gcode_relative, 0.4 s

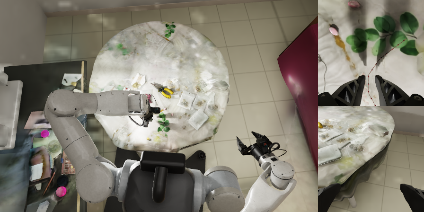R 249 -407 117, 75 30 -59, 38 -93 1, 82. L 342 73 24, 1 -25 -97, -100 -4 -1, 15. Camera 13 10 1140, 34 2 -94, 7 -100 1

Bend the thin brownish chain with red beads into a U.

T2 G91 G1 X0.0 Y0.8 Z-0.4 A-0.2 B0.0 C0.1 S16.0
